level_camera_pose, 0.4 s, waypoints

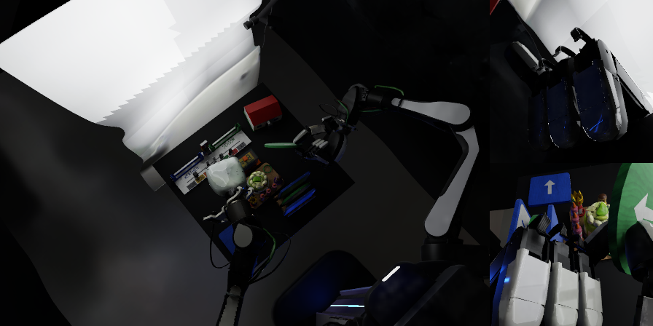R 151 1209 408, -92 38 10, -7 -40 91, 6, tips 40 87 64, 43 55 69, 23 74 5, 38 72 -9, 49 71 -26. L -26 1127 290, 47 76 45, -49 -20 85, 24, tips 34 -98 74, 34 -46 75, 17 -76 7, 31 -76 -4, 42 -79 -24. Camera 1392, 0 96 28, 100 0 0
R538802352408538510493460591006t500500500i500500500m500500500r500500500l500500500 L493782322547576545451480585024t500500500i500500500m500500500r500500500l500500500

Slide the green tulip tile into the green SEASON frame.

R532795347413549511502483599000 L502779333539588526473484595029
